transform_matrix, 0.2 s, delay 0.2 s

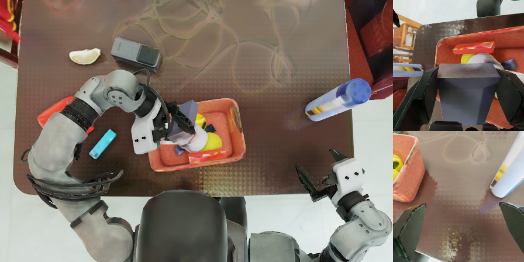R 172 -272 162, 72 35 -60, 40 -92 -7, 82. L 218 33 180, -41 -62 -67, -20 78 -60, 56. Camera 144 4 849, 12 -1 -99, 3 -100 1
right matrix: 0.572 0.397 0.718 0.172 0.191 -0.916 0.354 -0.272 0.798 -0.065 -0.599 0.162; gripper: 0.082
left matrix: -0.888 -0.201 -0.414 0.218 0.113 0.777 -0.620 0.033 0.446 -0.597 -0.667 0.180; gripper: 0.056

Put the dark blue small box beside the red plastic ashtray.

right matrix: 0.572 0.397 0.718 0.171 0.191 -0.916 0.354 -0.273 0.798 -0.065 -0.600 0.162
left matrix: -0.889 -0.195 -0.414 0.217 0.124 0.768 -0.629 0.029 0.440 -0.610 -0.658 0.184; gripper: 0.049
